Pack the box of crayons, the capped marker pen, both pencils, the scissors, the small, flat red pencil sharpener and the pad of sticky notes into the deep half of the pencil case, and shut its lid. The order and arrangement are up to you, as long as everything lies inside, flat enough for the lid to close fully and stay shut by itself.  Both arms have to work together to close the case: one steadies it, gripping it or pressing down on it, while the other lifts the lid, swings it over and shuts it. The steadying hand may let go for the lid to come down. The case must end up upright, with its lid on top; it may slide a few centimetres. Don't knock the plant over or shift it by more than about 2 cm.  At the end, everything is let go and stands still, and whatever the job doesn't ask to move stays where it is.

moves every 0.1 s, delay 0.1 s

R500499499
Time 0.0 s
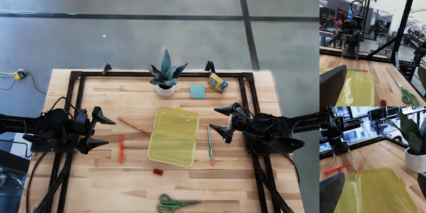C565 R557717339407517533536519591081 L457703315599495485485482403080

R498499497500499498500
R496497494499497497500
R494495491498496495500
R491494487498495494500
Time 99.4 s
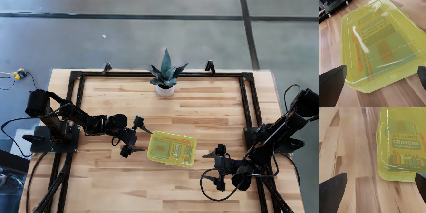C565 R548741291418557511513500599077 L489744319586548486462544419080

R502496499 L495498500
R501496500 L497497500
R502496498 L497496500499500500500
R503496499 L497497501
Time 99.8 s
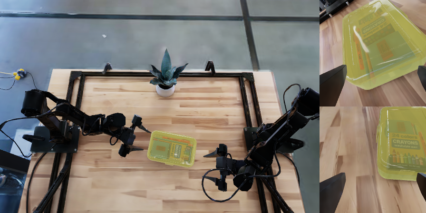C565 R549740291418557511513500599078 L488743320586548486462544419080

R502496499 L497496500
R502496499 L497497501499499501500
R502496498 L497497501
R502496498 L497496501
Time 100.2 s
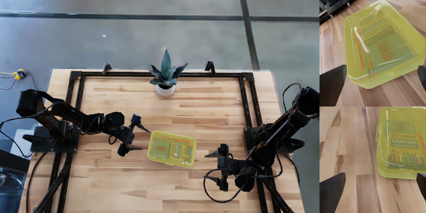C565 R551739291418557511513500599078 L487741320586548485462543418080

R502496499 L498496500
R502495499 L498496500499500500500
R502495499 L498496500
R502495498 L497496501
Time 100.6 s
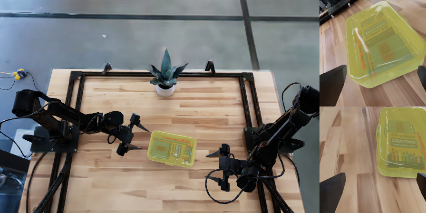C565 R552738291418557511513500599078 L486740320586548486462543418080

R502497499 L498497500499499500500
R500497499
hold
R500498499
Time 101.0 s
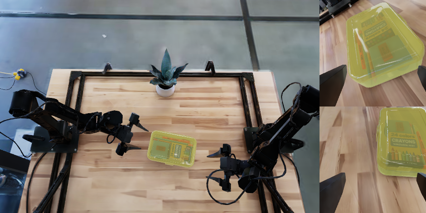C565 R552738291418557511513500599078 L485739320586548486463541417080

R499497499
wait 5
L496486501
L492472500
L491467500
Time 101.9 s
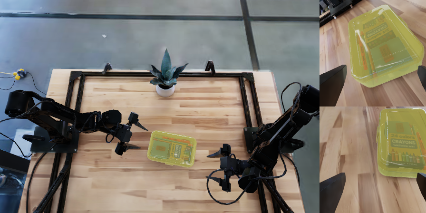C565 R552737291418556511513500599078 L484735320586548486463541417080

L492470501
L495484500
L499495500
hold
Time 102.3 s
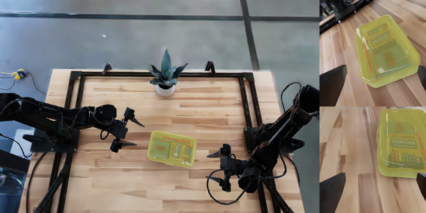C565 R552737291418556511513500599078 L481726320586549486463541417080

hold
hold
hold
hold
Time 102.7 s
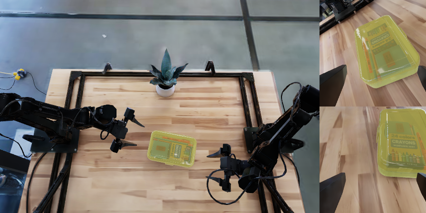C565 R552737291418556511513501599078 L481726320586548486463541417080

hold
hold
hold
hold
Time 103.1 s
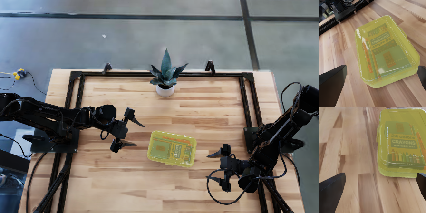C565 R552737291418556511513501599078 L482726320586548486463541417080

hold
hold
hold
hold
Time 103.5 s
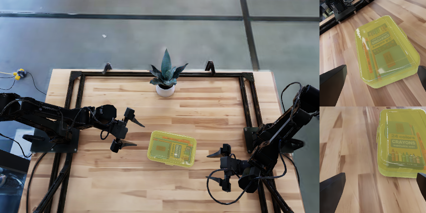C565 R552737291418556511513501599078 L482726320586548486463541417080

done
